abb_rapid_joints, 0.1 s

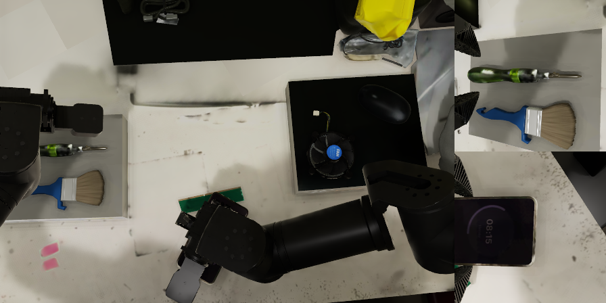R joints -46 -8 104 -86 34 39 66, 254 60 24, 0 0 -100, 62 79 0, 86. L joints -53 48 -75 -84 -36 31 -79, 488 369 151, 5 29 -96, -99 17 0, 50. Camera 214 40 1117, 19 -4 -98, -20 -98 0
T_ROB_R: MoveAbsJ [-46.1,-8.1,104.0,-86.5,34.2,38.7,65.7], vmax, fine, tool0;
T_ROB_R: g_MoveTo 85.8;
T_ROB_L: MoveAbsJ [-53.5,47.5,-74.6,-84.0,-36.0,30.8,-78.6], vmax, fine, tool0;
T_ROB_L: g_MoveTo 49.5;

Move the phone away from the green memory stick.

T_ROB_R: MoveAbsJ [-46.2,-8.3,103.9,-86.7,34.3,38.8,65.6], vmax, fine, tool0;
T_ROB_R: g_MoveTo 44.7;
T_ROB_L: MoveAbsJ [-53.6,47.6,-74.6,-84.1,-36.2,31.0,-78.8], vmax, fine, tool0;
T_ROB_L: g_MoveTo 50.4;
